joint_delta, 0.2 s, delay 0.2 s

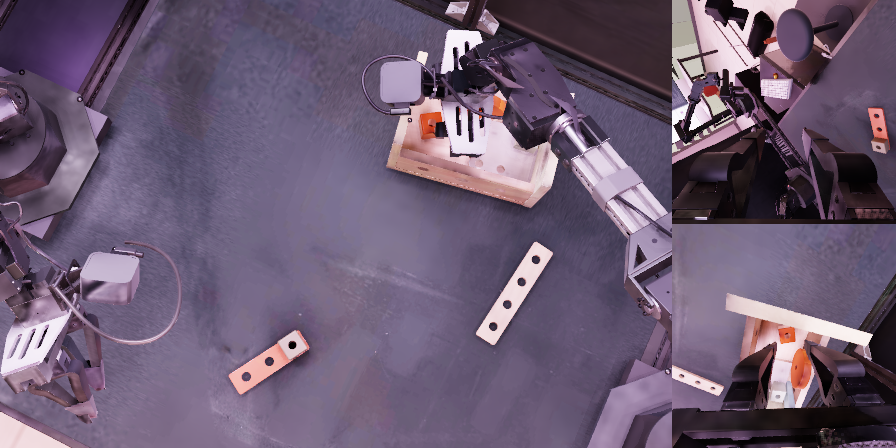R joints -35 30 -11 13 61 -68, 270 -21 82, -7 25 -97, 89 45 5, 38. L joints -37 -30 39 8 29 -80, -216 172 272, -42 -67 -61, 60 29 -74, 35. Camera -109 -52 1212, 16 8 -98, 43 -91 0

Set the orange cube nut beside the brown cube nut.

R507525522496468508501 L500500500500500500499
